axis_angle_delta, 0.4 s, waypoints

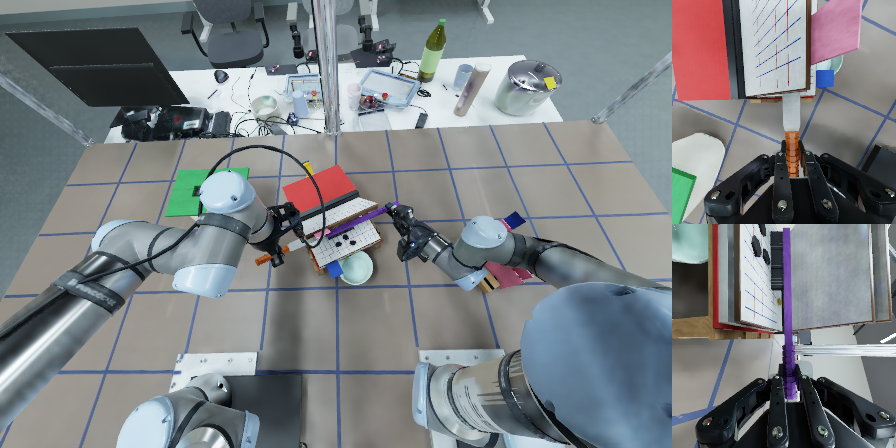R 543 -186 131, 80 55 -24, 22 10 97, 20. L 384 151 197, 0 0 -100, -91 -41 0, 21. Camera 181 -34 810, 42 3 -91, -2 -100 -5

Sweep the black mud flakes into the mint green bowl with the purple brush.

right position: -2.7 -1.1 -0.2; rotation: 0.51 -0.86 0.03 0.1; gripper: 0.0
left position: 0.0 0.0 0.0; rotation: -0.66 0.72 -0.18 0.1; gripper: 0.0
